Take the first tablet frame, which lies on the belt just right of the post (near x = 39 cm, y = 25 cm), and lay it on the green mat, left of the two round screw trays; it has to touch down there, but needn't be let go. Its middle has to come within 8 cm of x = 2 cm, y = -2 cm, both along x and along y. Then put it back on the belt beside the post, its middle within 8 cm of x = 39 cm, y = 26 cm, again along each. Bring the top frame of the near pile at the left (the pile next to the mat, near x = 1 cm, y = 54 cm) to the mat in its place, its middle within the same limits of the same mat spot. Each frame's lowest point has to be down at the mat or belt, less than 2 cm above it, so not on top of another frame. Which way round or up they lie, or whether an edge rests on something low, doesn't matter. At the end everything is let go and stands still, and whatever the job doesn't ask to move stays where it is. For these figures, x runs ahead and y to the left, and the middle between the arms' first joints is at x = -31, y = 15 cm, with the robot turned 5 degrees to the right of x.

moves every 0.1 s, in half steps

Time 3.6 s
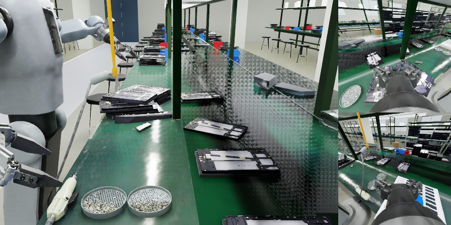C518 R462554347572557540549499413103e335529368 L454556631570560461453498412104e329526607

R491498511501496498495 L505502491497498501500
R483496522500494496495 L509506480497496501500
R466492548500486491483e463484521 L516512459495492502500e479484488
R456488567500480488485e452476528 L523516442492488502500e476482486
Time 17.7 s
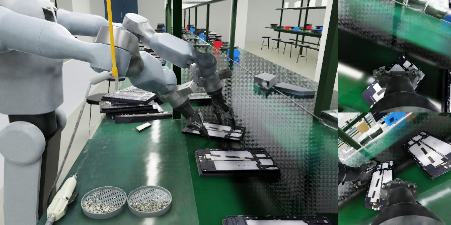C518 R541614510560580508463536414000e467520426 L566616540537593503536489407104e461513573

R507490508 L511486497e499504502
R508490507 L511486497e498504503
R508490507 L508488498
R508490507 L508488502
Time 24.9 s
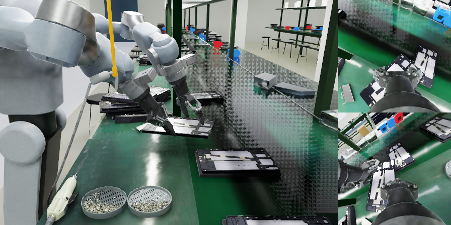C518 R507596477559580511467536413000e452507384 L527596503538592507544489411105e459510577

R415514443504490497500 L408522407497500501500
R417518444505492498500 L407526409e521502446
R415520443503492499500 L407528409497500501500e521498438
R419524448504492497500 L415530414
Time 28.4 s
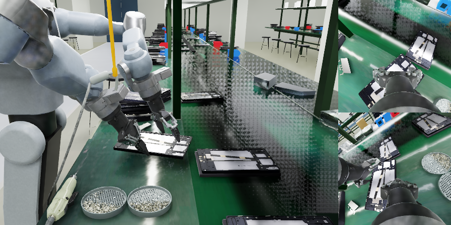C518 R488604460556582516474535410000e436501368 L507603487537592511550490414106e464511564

R602442592504492493500 L585454552495496497500
R604448593504492493500 L586460555
R608448593505492491500e558500560 L589460554494496499500
R606456594504492493500e554506563 L588468556494496499500
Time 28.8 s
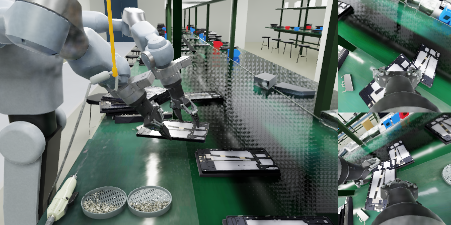C518 R506597474556581518478535409000e449500380 L524597502537592512553490416106e461507573

R604464593506494494500 L589476554495496497500e489508524
R603474594505494496500 L588486556e490516517
R603482594505494496500 L587496558496496500500
R605490595506494494500 L590506560496496500500
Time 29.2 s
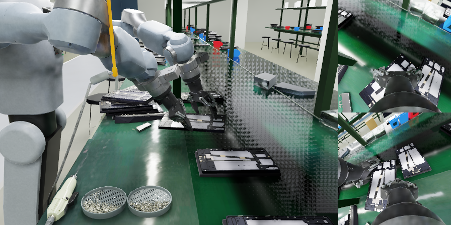C518 R523596487555581519480535408000e458502392 L539595515537592513555490417106e459508577

R603496594507494495500e538532579 L590510557496496500500
R594512590506494497500e533540580 L584524554496496500500
R591522583505494496500 L580536549496496500500e507538476
R576536573504496497500 L567548540e507548472
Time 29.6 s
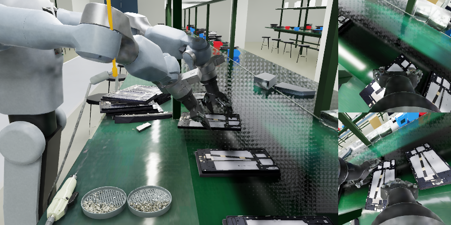C518 R543602503555580522484536408000e465510409 L558601532536592514557490419106e460513574

R564542561 L556556531496496500500
R547542547504498497500 L541554516
R533542539504496497500 L530552508
R517532530 L517540498
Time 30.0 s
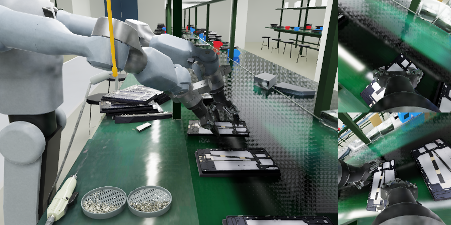C518 R551611509556580522484536408000e467516420 L566612538536592514559489420106e461519569

R508522523 L509526491
R504508518 L505512487
R497504517 L502506485
R496498511 L501502489
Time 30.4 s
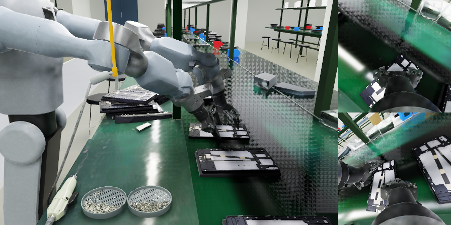C518 R552614510556580523485537408000e467518422 L566615539536592514559489420105e461521567

R494496506 L503500495
R495494502 L504498500
R495496497 L505498507
R497496498 L503498506
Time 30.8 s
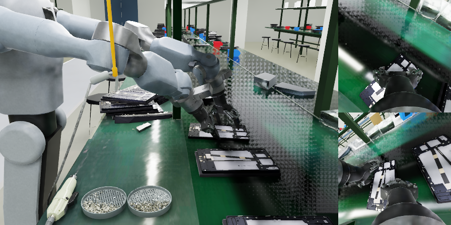C518 R551614510556579524486538409000e467518420 L567616538536592512558488419105e461521567

L503496506
L502496505
L502498505
L503498504
L503496504
L502498505
L503498504
L503498504
hold
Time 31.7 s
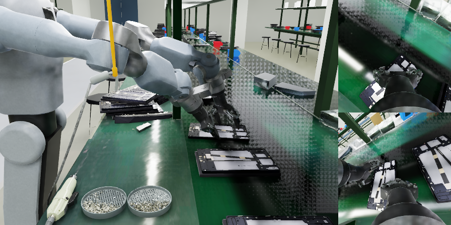C518 R551614510556579525486538409000e467518420 L567615539536592512558488419104e461521568

hold
hold
R501496498 L501494503
R500490496 L500490504
R498476492 L495474504
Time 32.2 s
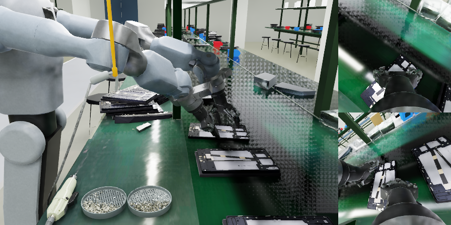C518 R551612509556579524486538408000e467516419 L567614540536592512558488419104e460520569

R495462493 L488462505
R488448493500494500500 L464446498499506497500
R480444495500492500500 L440438492499512497500
R472446493500490500500 L407440482497518496500
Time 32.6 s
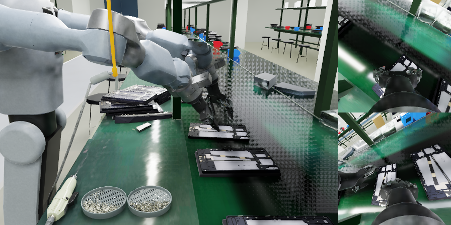C518 R549602507556579526489538408000e466511413 L558603542538592511555487417104e456515582

R463448500502486501500 L384442469498520495500
R461452496500484500500 L366448469500522496500
R461452496500484500500 L362448464498526495500
R460454498500484500500 L361448470499524493500
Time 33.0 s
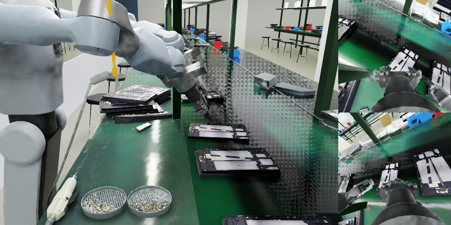C518 R542592505553579531499537407000e464504405 L534592539543590506543485411104e442509601

R461454496500484500500 L359450474501524494500
R459454500500484500500 L361452470500524496500e432462560
R457454503500484500500 L364452481500522496500e427462556
R446460522503484502500e488500473 L372458504500518496500
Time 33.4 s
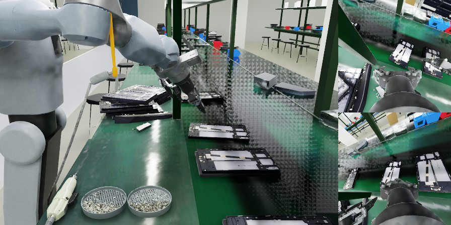C518 R534583505549579537509537408000e461499399 L507582537547588500530484406104e426503614

R437468538506486501500e492510482 L381466525500516496500
R417484566510488503500 L394480558500512496500
R405492584511490504500 L405486575500508496500
R393496601513490505500 L409494593502504497500
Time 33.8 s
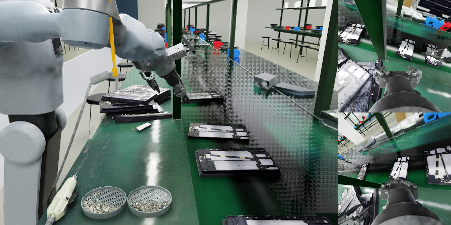C518 R519579519546576546515544411000e461501399 L488578551550586498523484404104e398502625

R390498606513488505500 L414494596
R387502607515488506500 L416496600499504497500
R389500603516490509500 L423496601500504496500
R385504598518488513500 L432502597500504496500
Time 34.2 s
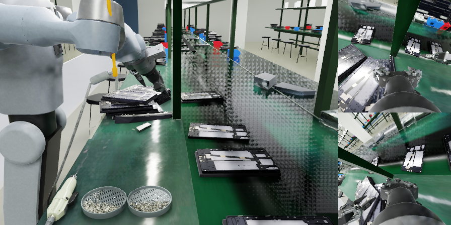C518 R498578539539572557519554418000e465506408 L472577572553584496518484403104e359503625

R384504596519484515500 L442508591500506496500
R379510588521482521500 L455514589501508494500
R379510586523482524500 L463518590501510494500
R376514582524482527500 L469520588501512494500e431460459
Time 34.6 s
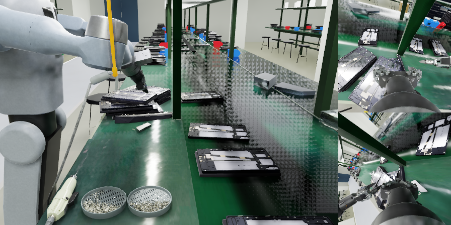C518 R478579555524568570520567428000e466514414 L465578587557582493510485402104e335503616

R374514581523480529500 L471520592501510494500e452448466
R376512582523480529500e501540544 L469520593501510494500
R382512580522482526500e501536551 L470518594501510494500
R397516569518484521500 L474518584501508494500
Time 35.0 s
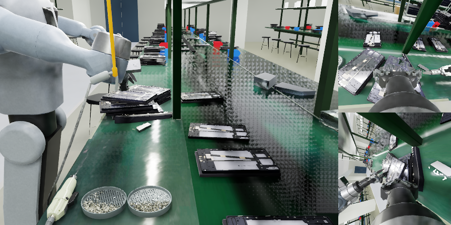C518 R453579572502557582515581444000e466523422 L460581603561578488499485401104e326495610

R407516560517486523500 L477516574501508494500
R437512543511490518500 L482514552500506496500
R457510528508494511500e502500529 L486510541
R481504514504498505500e506486517 L493506517
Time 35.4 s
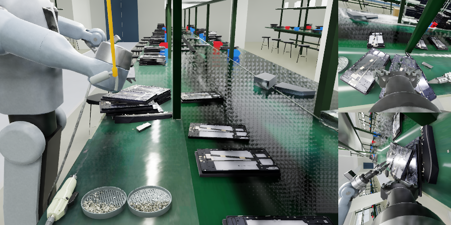C518 R438581582488548587509588453000e464530429 L457583614563576485494486401104e325494609

R496506503 L496504507
R504502500
hold
hold
hold
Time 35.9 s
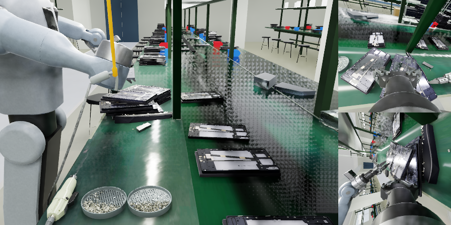C518 R437581582488548587509588453000e465529429 L456583615563576486494486401104e325494609

hold
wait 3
R509514500 L508514493
R518526501 L515528485502502501500
R529544502 L524544477
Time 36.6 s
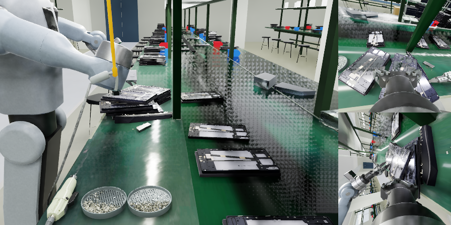C518 R439584582488548587509588453000e465529429 L457586614563577486494486401104e327494610

R532556504 L527554476e532530525
R524552502e500502512 L516550484e522528517
R511542501e502496513 L508536493
R503528502 L504524500
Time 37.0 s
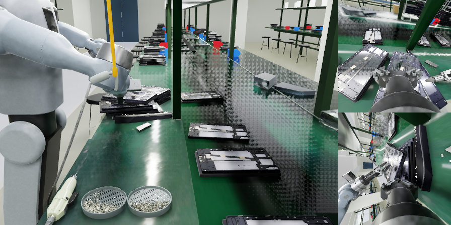C518 R443593582488548587509588453000e464531431 L460596611563577486494487401104e332498614

R504522500 L503516499
R500514500 L503510502
R497510501 L503506502
R496504503
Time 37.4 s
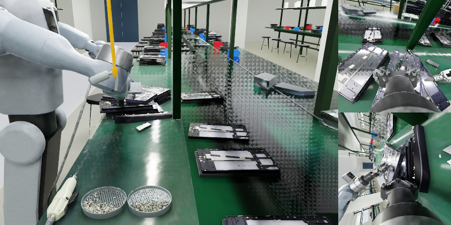C518 R444596582488548587509588453000e464532432 L461598611563577485494486401104e333498615

Re503494504 Le498510499
Re503492504 Le497510498
hold
hold
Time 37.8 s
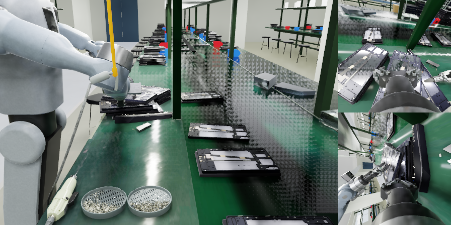C518 R443597583488548587509588453000e464531432 L461598611563576485493487401105e333499614

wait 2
L500500500500502500500
L502500501
R503500504 L504500497
R502500508500502500500 L505500496
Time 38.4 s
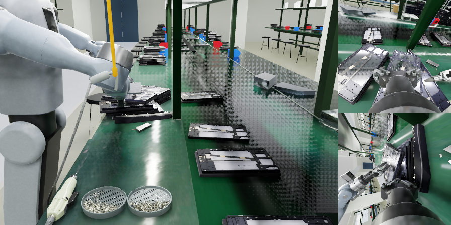C518 R444597583488548587509588453000e464531433 L461598611563576485493487401105e333500615

R505498512 L501502489
R504500514 L496502482
R506500515 L496502479
R503502511 L495504476
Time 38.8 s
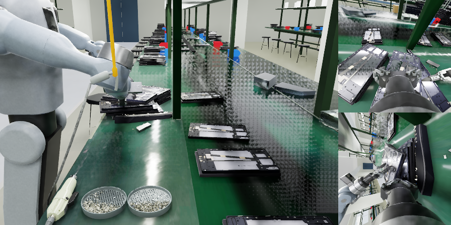C518 R445596586489548587509588453000e464531435 L461598610563576486494488401105e332500614

R502502508 L495504481
R502502505 L494506483
L494506485
L495504488
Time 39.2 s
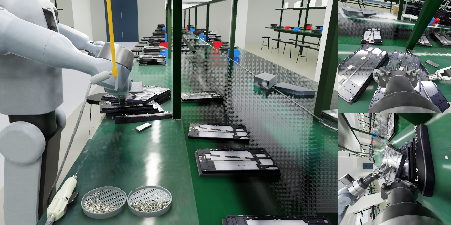C518 R445597586489548587509588453000e464531436 L461598609564576486494488401105e332500614

L495504488
L493504487
L493504487
L495506488
L497504489
L495504488
L496504491
L496504491
L496504491
L496504491
L496504491
L496504491
L496504491
L496504491
L495504488
R500500504 L494504485
R501492507 L494496485
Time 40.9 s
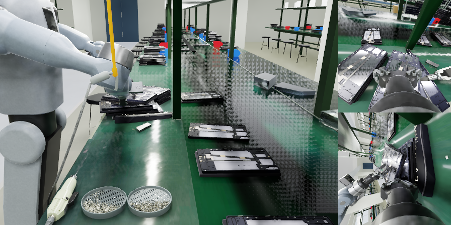C518 R445597587489548587509588452000e464531436 L461598609564576487494488401105e332500614

R501484507 L493490484
R502462505 L495468484
R504440505 L504448481
R505438507 L510446483
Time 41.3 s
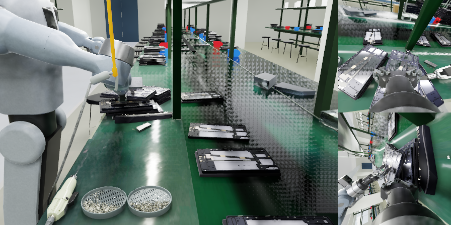C518 R445591587488550586508587451000e465529436 L460593610562577487494488401105e329499612

R503452506 L506458481
R503470506e498504495 L504476481
R504480505e498508495 L506486481497504498500
R504486505 L504494481
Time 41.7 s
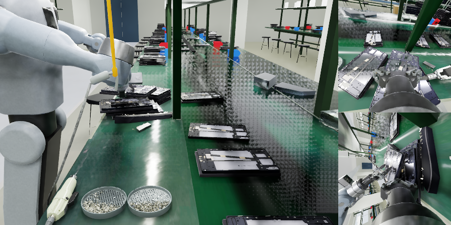C518 R444588587488549586509587451000e465528435 L460589610562577488494489401105e328499611

R504486505 L504494481
R504486505 L504494481
R503486506 L505494482
R503488506 L505492482
R503488506 L505492482
R505486507 L505494482
R506486506 L505494482
R504488505 L505494482
R503488506 L505494482
R503488506 L505494482
R509486496502502497500 L508492473
R514484487500504496500 L512490463
R522482469499506490500 L522488441
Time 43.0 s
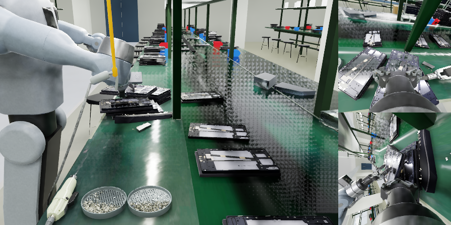C518 R446588584491551586510586450000e466526432 L461589607562577488495489401105e329499612

R528482454498508487500 L528488426
R531482433495510481500 L533488400497506498500e535496524
R534482418492512477500 L537488385497506498500e545494530
R529484408489512475500 L537486372497506498500
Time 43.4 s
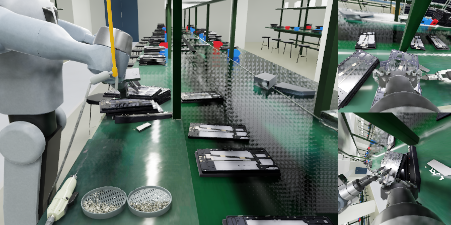C518 R454587569506557582516581443000e466520421 L467588592562577488495489401105e336499616

R527484403488512473500 L535488368495506497500
R524486401488512473500 L534488366495506497500
R523488403486512472500 L532490365496506500500
R523488403486512472500 L531490364496506500500
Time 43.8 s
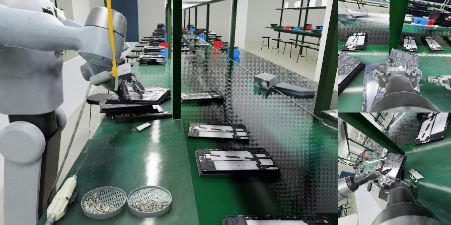C518 R461587547526563573524569432000e465509410 L475588570562577488495489401106e354502624

R523486403486512472500 L530492365495506497500
R523490403487510474500 L527496366496508500500
R522492404489508475500 L523498369496508500500
R523496405491508479500 L525502370497506498500
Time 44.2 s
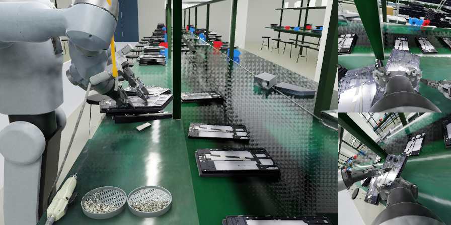C518 R467588525543565563528556422000e462501401 L482588548563577488494489401106e384503627

R523502405492506482500e464500425 L521508369496506500500
R525506406494504485500e451512408 L520514371495506502500
R522508407497504489500 L521516372495506502500
R521510409499502490500 L523516373496506500500
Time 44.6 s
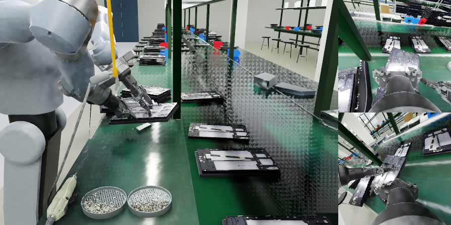C518 R472593503552565555529548417000e452500384 L486592526562577487493489401106e419505618

R522508412497502489500e430496412 L526516377497506498500
R518508411498502492500e420500414 L519516376496504500500e634510401
R509510411499500493500 L513518374496504500500e623504390
R502510411500498491500 L508516376497506498500
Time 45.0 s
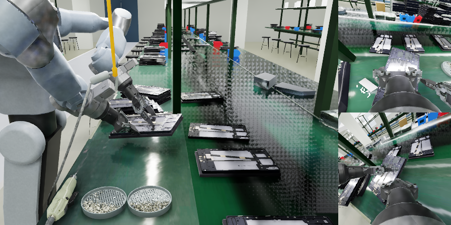C518 R476598481556565551529543414000e436499368 L490597504562577487492489401106e444508599

R497512411499500493500 L501518376495504497500
R493516411 L493524377494504499500e580512378
R492518413e382500441 L492526379496504500500e571502370
R495520424503498495500e399506455 L497526391
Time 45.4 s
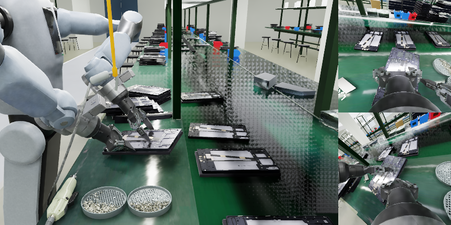C518 R474604460558565549528541413000e416498356 L488604483562577486491489401106e459511576

R496524434503500495500 L497530404
R498526455 L498534426e522516423
R501526469 L501530441e517508436
R500520488 L505520459495502497500
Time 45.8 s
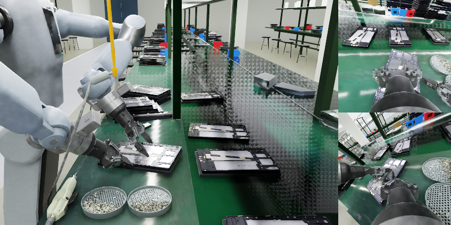C518 R474611450559564549528541413000e407499352 L488612472562577486491489401106e464515562

R498516499 L503514470494502499500
R498508508 L502506480
R495506509 L500502479
R494500506 L499500486
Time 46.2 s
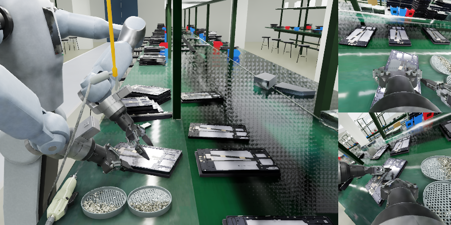C518 R474613449560563549528541413000e409500353 L488613472562577486491489401106e464516561

R493498501 L501500489e501492498
R492498498 L503500495e502490501
R494496494 L504498500
R497498494
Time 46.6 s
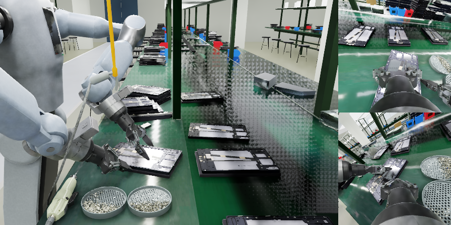C518 R473613448559563551530542414000e407500352 L488614471562577483489487401106e464515561

R497500496
hold
hold
R497492496 L503492502
R497486494 L504486505
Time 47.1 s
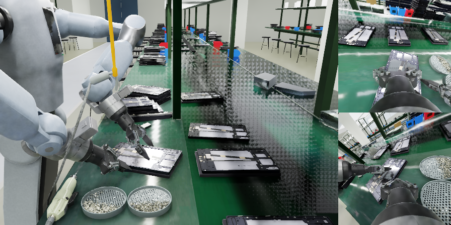C518 R473612447559563551530541414000e403499352 L488613472562577483490487401105e464514562

R498462499 L508462511
R498444503 L511440518
R504418514 L514416524
R509404521 L513406526
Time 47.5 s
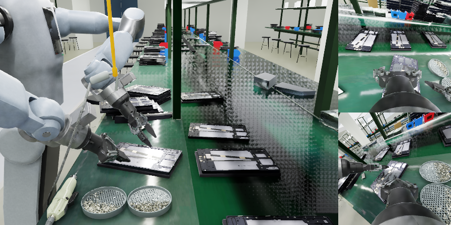C518 R472601448558564550529541414000e389499349 L490601477561577484490487401104e463507568

R512412523 L512418520
R508434518 L508436514
R501466510 L503468506
R502484505 L504484497e501482498
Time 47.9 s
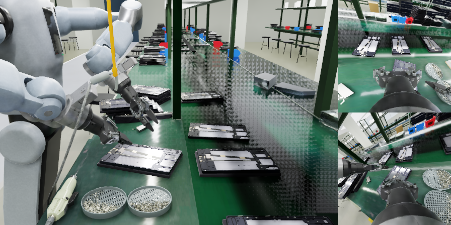C518 R473591450559563551530542414000e380502349 L492591479562577483490487401104e461500574

L501496498e501488494
L504496497
hold
L502498497
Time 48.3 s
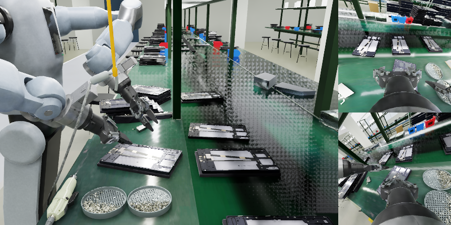C518 R474591450559563551530542414000e379502349 L492591479562577483490487401104e461499574

L502498497
hold
hold
hold
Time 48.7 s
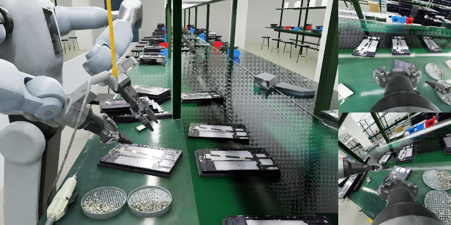C518 R474591450559563551530542414000e379502349 L492591479562577483490487401104e461499574

hold
hold
hold
hold
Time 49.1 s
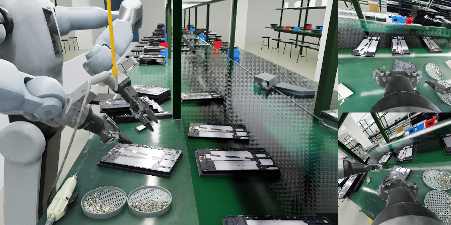C518 R474591450559563551530542414000e379502349 L492591479562577483490487401104e461499573

hold
hold
hold
hold
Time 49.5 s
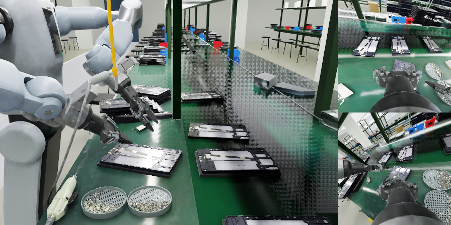C518 R474591450559563551530542414000e379502349 L492591479562577483490487401104e461499573

done
